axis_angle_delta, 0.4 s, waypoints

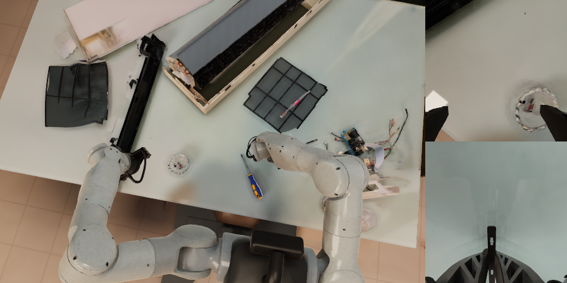R 416 -60 31, 17 -30 -94, 87 49 0, 4. L 243 467 159, 21 -15 -97, 76 -60 26, 79. Camera 87 158 1306, 25 5 -97, 18 -98 0

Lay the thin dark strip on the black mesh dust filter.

right position: 0.3 0.0 1.6; rotation: 0.83 -0.55 -0.09 0.5; gripper: 0.0
left position: 0.0 0.0 0.0; rotation: 0.90 0.09 -0.42 0.1; gripper: 8.0
